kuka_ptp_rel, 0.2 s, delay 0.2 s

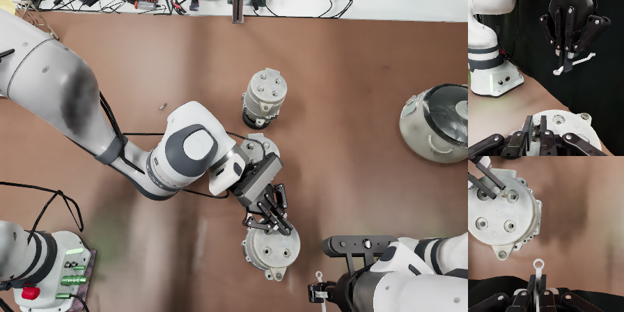R joints 72 -44 28 -160 21 125 80, -53 -173 250, 1 13 -99, 2 -99 -13, 7. L joints 3 45 -81 -131 -53 160 113, 67 -105 226, -63 -66 -41, -75 65 11, 13. Camera -2 20 838, 37 -1 -93, 2 -100 2

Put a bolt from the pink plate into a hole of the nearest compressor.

R: GRIP(0.0)
L: GRIP(0.0)
